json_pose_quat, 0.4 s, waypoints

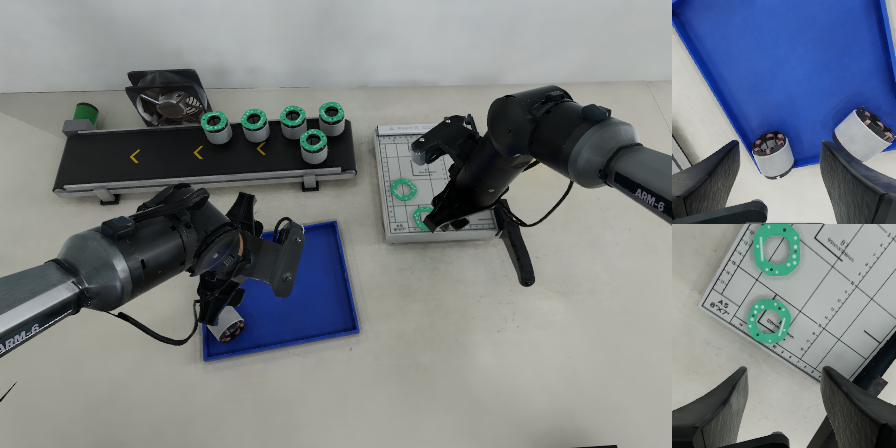R 376 -180 60, 8 4 -100, 58 -81 2, 53. L 304 135 55, 23 3 -97, -94 28 -21, 59. Camera 89 9 589, 46 -2 -89, -4 -100 0
{"right": {"position": [0.376, -0.180, 0.060], "rotation": [0.005, -0.951, -0.305, -0.045], "gripper": 0.053}, "left": {"position": [0.304, 0.135, 0.055], "rotation": [0.103, -0.597, 0.794, -0.056], "gripper": 0.059}}

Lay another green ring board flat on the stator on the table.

{"right": {"position": [0.397, -0.154, 0.048], "rotation": [0.009, -0.904, -0.428, -0.009]}, "left": {"position": [0.260, 0.154, 0.049], "rotation": [0.077, -0.448, 0.891, 0.007], "gripper": 0.060}}
